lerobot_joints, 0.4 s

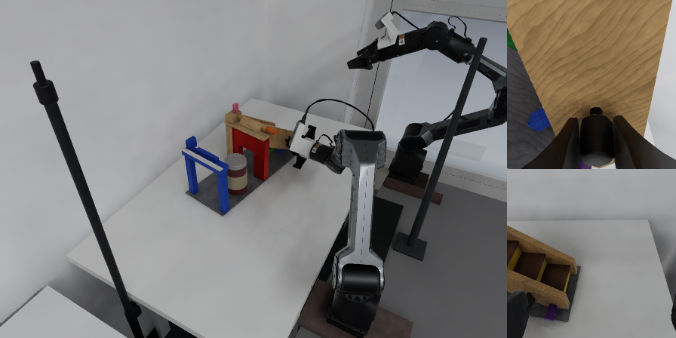R joints 0 39 -56 0 50 1, 220 -290 348, 88 -1 -48, -1 -100 0, 88. L joints -66 129 -74 -54 -47 -27, 355 -150 80, 85 -44 -28, -5 -60 80, 19. Camera -27 787 775, 38 -68 -63, -87 -49 0
{"right_j1.pos": 0.3, "right_j2.pos": 39.1, "right_j3.pos": -56.3, "right_j4.pos": -0.2, "right_j5.pos": 50.3, "right_j6.pos": 1.0, "right_grip.pos": 100, "left_j1.pos": -65.5, "left_j2.pos": 128.5, "left_j3.pos": -73.9, "left_j4.pos": -53.7, "left_j5.pos": -46.7, "left_j6.pos": -26.8, "left_grip.pos": 22}

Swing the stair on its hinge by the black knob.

{"right_j1.pos": 0.3, "right_j2.pos": 39.1, "right_j3.pos": -56.3, "right_j4.pos": -0.2, "right_j5.pos": 50.3, "right_j6.pos": 1.0, "right_grip.pos": 100, "left_j1.pos": -65.5, "left_j2.pos": 128.2, "left_j3.pos": -72.7, "left_j4.pos": -52.0, "left_j5.pos": -47.6, "left_j6.pos": -24.3, "left_grip.pos": 17}
